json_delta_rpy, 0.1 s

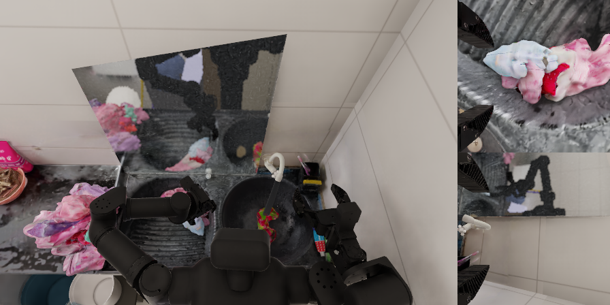R 268 -232 481, 95 12 -28, 13 -99 1, 105. L 335 138 7, 1 0 -100, 58 -81 0, 87. Camera -102 47 1264, 53 -2 -85, -1 -100 2

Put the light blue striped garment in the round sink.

{"left": {"position": {"x": 0.4, "y": 6.5, "z": -2.0}, "rotation": {"roll": 0.8, "pitch": 0.9, "yaw": 0.9}, "grip": 0.82}}
